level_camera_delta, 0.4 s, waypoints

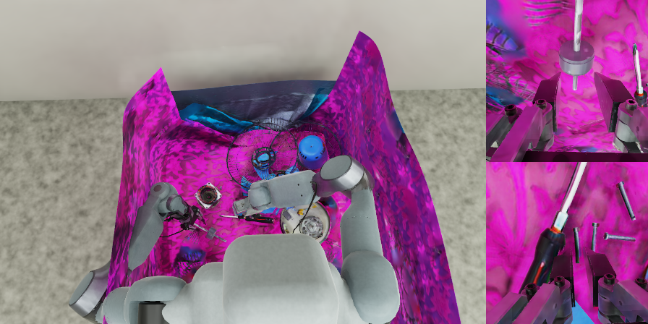R 24 1570 298, -14 99 -1, -33 -4 94, 11. L -157 1486 225, 33 93 -18, 47 0 88, 29. Camera 1583, 0 95 31, 100 0 0

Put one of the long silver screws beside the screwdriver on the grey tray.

R500500501501500500489 L501500500500500500501
